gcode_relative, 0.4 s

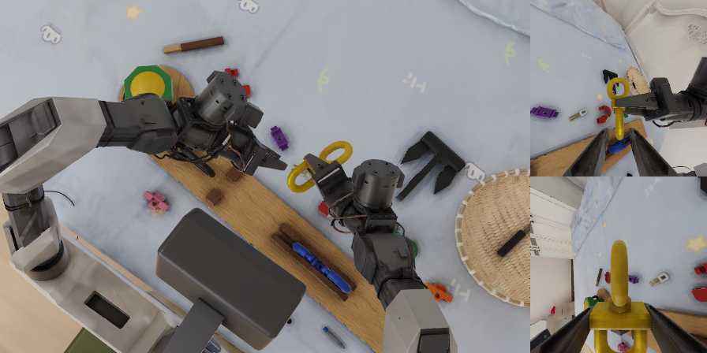R 383 3 185, 29 68 -67, -19 -65 -74, 56. L 349 66 228, 30 -73 -62, -27 -69 67, 26. Camera 167 -38 1190, 15 11 -98, 58 -82 0

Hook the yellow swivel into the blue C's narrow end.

T1 G91 G1 X-19.7 Y-11.6 Z-3.7 A-4.6 B-10.0 C12.9 S15.4
T2 G91 G1 X-17.3 Y50.9 Z-8.6 A8.9 B-1.4 C3.4 S27.0
